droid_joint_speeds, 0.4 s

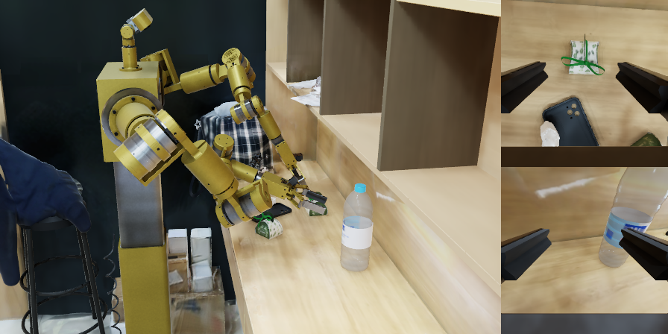R joints -53 92 27 -96 -45 114 66, 540 -212 149, 88 -33 -33, -32 -94 10, 90. L joints -19 98 41 -78 -89 59 -105, 538 64 91, 48 1 -88, 5 -100 1, 89. Camera 81 -1767 868, 13 93 -34, 99 -14 0

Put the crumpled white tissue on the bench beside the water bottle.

[0.16, 0.20, 0.02, 0.07, 0.91, -0.31, -0.34, 0.00, 0.00, 0.00, 0.00, 0.00, 0.00, 0.00, 0.00, 0.00]
